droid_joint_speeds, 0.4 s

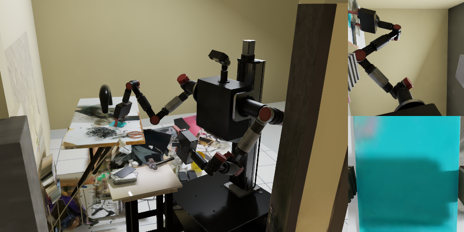R joints 144 -81 -57 -97 -34 123 0, 465 -590 125, 21 -26 -94, -83 -56 -3, 70. L joints -110 -108 77 -105 -88 98 -34, 451 106 297, 1 -97 26, 0 26 97, 70. Torso joints 330. Base. Head -12 53. Camera 1206 1292 904, -50 -79 -34, -84 54 0

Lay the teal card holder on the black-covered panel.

[0.02, -0.01, -0.07, 0.08, -0.08, -0.02, 0.04, 0.00, 0.00, 0.00, 0.00, 0.00, 0.00, 0.00, 0.00, 0.00, 0.000, 0.000, 0.000, 0.000, 0.00, 0.00]
